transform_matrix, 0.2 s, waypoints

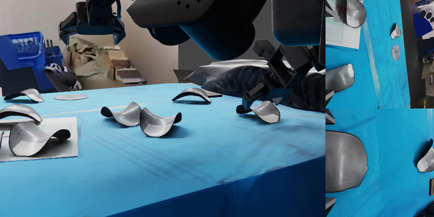R 255 -160 36, 64 -10 -76, -12 -99 3, 107. L 358 323 229, 79 -22 -57, -26 -97 0, 107. Camera -491 670 245, 82 -54 -19, -55 -84 0
right matrix: 0.756 -0.118 0.644 0.255 -0.068 -0.992 -0.102 -0.160 0.651 0.033 -0.758 0.036; gripper: 0.107
left matrix: 0.550 -0.262 0.793 0.358 -0.146 -0.965 -0.217 0.323 0.822 0.004 -0.569 0.229; gripper: 0.107

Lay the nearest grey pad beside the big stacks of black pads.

right matrix: 0.755 -0.117 0.645 0.264 -0.068 -0.993 -0.102 -0.162 0.652 0.033 -0.757 0.026; gripper: 0.106
